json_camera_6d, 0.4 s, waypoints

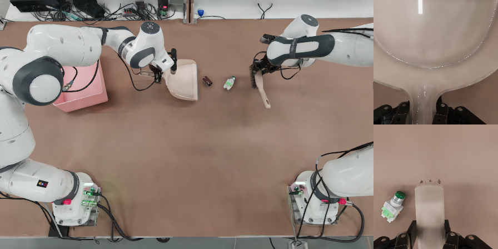R 356 -253 1103, -23 34 91, 97 6 22, 39. L -142 -231 1135, -3 35 94, 4 94 -35, 27. Camera 1044, -1 -36 -93
{"right": {"position": [0.356, -0.253, 1.103], "rotation": [-0.025, -0.940, 0.341, 0.973, 0.056, 0.224], "gripper": 0.039}, "left": {"position": [-0.142, -0.231, 1.135], "rotation": [0.999, -0.030, 0.040, 0.042, 0.937, -0.347], "gripper": 0.027}}

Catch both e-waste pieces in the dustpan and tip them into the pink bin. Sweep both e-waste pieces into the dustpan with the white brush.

{"right": {"position": [0.351, -0.256, 1.107], "rotation": [-0.009, -0.932, 0.361, 0.967, 0.084, 0.241], "gripper": 0.000}, "left": {"position": [-0.137, -0.235, 1.143], "rotation": [0.999, -0.006, 0.033, 0.018, 0.931, -0.365], "gripper": 0.000}}
